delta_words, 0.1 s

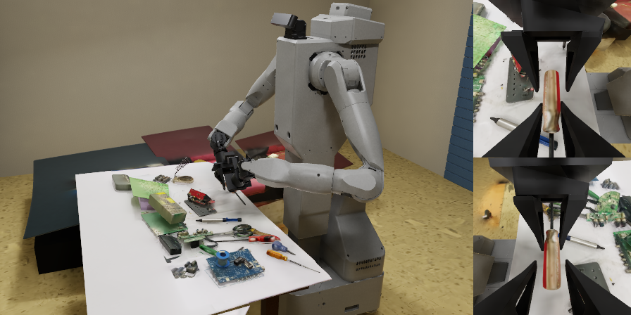R -31 765 1772, 26 67 -70, -94 0 -35, 44. L -18 766 1734, -26 67 70, 94 1 35, 26. Camera 888, 0 34 94, 100 0 0

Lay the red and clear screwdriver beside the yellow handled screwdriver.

R left 5 up 4 away 14 tipaway 0 open 4 L right 8 near 21 tipaway 0 close 13
